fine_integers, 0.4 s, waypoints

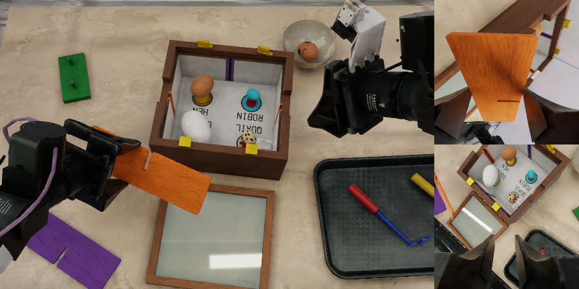R 298 -157 283, 46 57 -68, 58 -78 -25, 29. L 264 163 167, 62 -31 -72, 64 -33 69, 75. Camera 0 2 855, 40 0 -92, -1 -100 0
29800,-15725,28315,-24310,-6635,-8955,2946,26432,16291,16683,20865,12778,5210,7547

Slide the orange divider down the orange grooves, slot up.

30841,-9732,28315,-21880,-8579,-8038,2992,29887,9767,20183,18105,12027,6802,6448
